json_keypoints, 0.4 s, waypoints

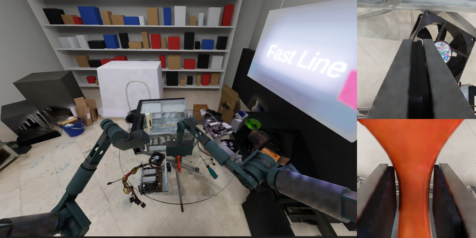R 561 -4 20, -1 3 -100, 9 -100 -3, 18. L 563 201 139, 36 -25 -90, 9 -95 30, 0. Base. Camera 104 2 695, 80 -1 -61, 0 -100 1
{"right": {"points": [562.3, -8.4, 139.6, 559.7, 14.3, 20.2, 563.0, -23.2, 19.0]}, "left": {"points": [519.8, 230.8, 246.6, 563.9, 191.3, 141.7, 562.1, 210.3, 135.7]}, "base": [0.0, 0.0, 0.000]}

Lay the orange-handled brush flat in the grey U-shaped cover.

{"right": {"points": [563.2, -23.5, 258.1, 560.6, -8.3, 138.6, 564.1, -27.9, 137.7]}, "left": {"points": [519.6, 231.1, 246.6, 563.8, 191.7, 141.7, 561.9, 210.7, 135.7]}, "base": [0.0, 0.0, 0.001]}
